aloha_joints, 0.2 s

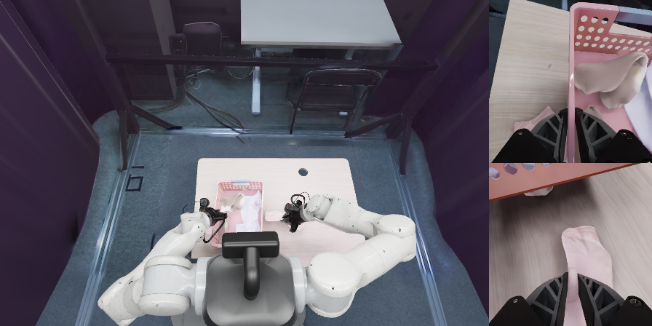R joints -25 -29 -22 -92 45 11 23, 350 -186 74, 12 49 -86, 95 -30 -4, 9. L joints 95 -50 -58 -115 -75 32 38, 368 115 123, 55 -30 -78, -8 -95 31, 6. Camera -119 32 1367, 51 -3 -86, -1 -100 3
[1.656, -0.864, -1.012, -1.999, -1.314, 0.564, 0.667, 0.07, -0.429, -0.510, -0.376, -1.597, 0.781, 0.199, 0.409, 0.11]

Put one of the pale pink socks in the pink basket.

[1.656, -0.864, -1.012, -1.999, -1.314, 0.564, 0.667, 0.00, -0.422, -0.475, -0.363, -1.639, 0.809, 0.214, 0.383, 0.00]
